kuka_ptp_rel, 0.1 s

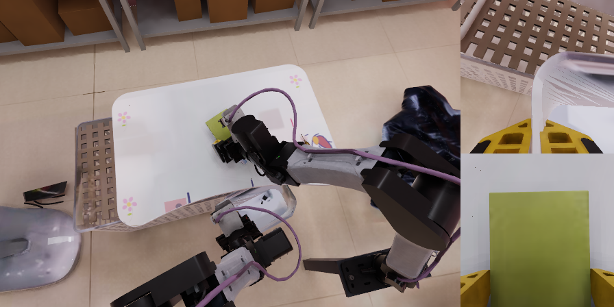R joints 38 116 60 15 10 9, 409 -22 27, 69 32 -65, 42 -91 0, 74. L joints -74 123 54 -13 -44 -92, 202 21 -62, 69 10 -71, 30 -94 17, 2. Camera 100 45 714, 35 -7 -93, -21 -98 0

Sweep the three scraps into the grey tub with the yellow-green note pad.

R: PTP_REL {A1 0.74, A2 -2.21, A3 -3.33, A4 1.06, A5 0.79, A6 0.51}
R: GRIP(32.2)
L: GRIP(0.0)
